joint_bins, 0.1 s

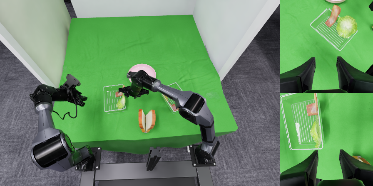R joints 50 119 -103 0 64 50, 313 60 157, 16 23 -96, -1 -97 -24, 38. L joints 28 75 -56 -35 67 78, 286 315 230, 42 -37 -82, -66 -75 0, 37. Camera -140 28 933, 52 -2 -86, -5 -100 -1

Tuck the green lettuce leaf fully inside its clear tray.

127 137 119 132 129 122 97 128 128 128 128 128 128 97
